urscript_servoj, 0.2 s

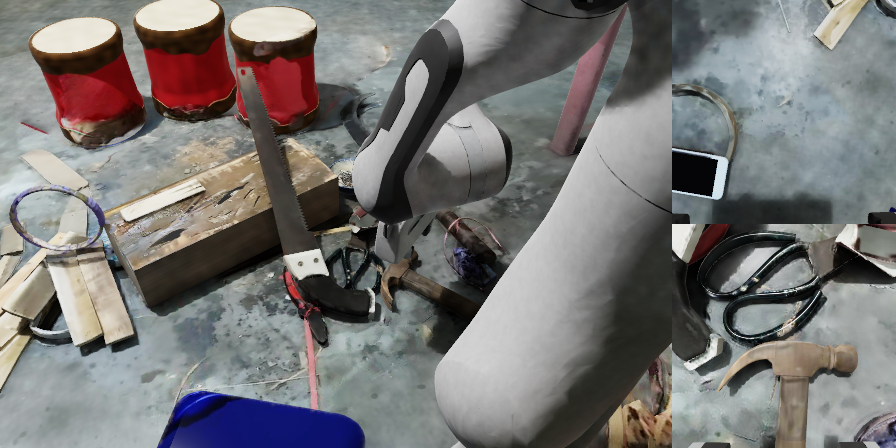R joints 7 -6 -30 -167 -9 161 7, 319 -424 122, 0 0 -100, 41 -91 0, 45. L joints 0 -37 -1 -160 0 119 46, 321 303 299, -5 1 -100, -2 -100 -1, 78. Camera -124 -8 729, 61 -38 -69, -54 -84 -2
servoj([0.1176, -0.1049, -0.5219, -2.9077, -0.1607, 2.8073, 0.1140]) # right
rq_move(109) # right
servoj([0.0085, -0.6508, -0.0188, -2.7845, -0.0018, 2.0845, 0.8035]) # left
rq_move(0) # left

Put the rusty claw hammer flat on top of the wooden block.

servoj([0.1002, -0.1042, -0.5336, -2.9243, -0.1746, 2.8316, 0.1138]) # right
rq_move(110) # right
